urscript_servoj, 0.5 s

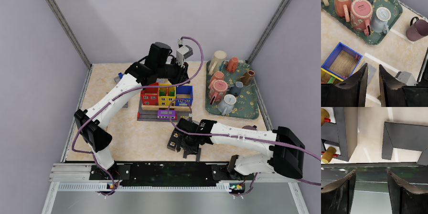R joints 62 78 48 -49 1 77, 94 -65 62, 10 18 -98, -27 -94 -20, 48. L joints -41 104 110 -36 27 -1, 339 -77 312, 30 -85 -44, -87 -43 25, 16. Camera -110 21 863, 50 3 -87, 0 -100 -3
servoj([1.0762, 1.3699, 0.8451, -0.8487, 0.0236, 1.3443]) # right
rq_move(118) # right
servoj([-0.7085, 1.8157, 1.9196, -0.6316, 0.4736, -0.0214]) # left
rq_move(209) # left

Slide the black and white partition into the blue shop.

servoj([1.0748, 1.4791, 0.8453, -0.8478, 0.0219, 1.3449]) # right
rq_move(119) # right
servoj([-0.7101, 1.8173, 1.9186, -0.6306, 0.4697, -0.0214]) # left
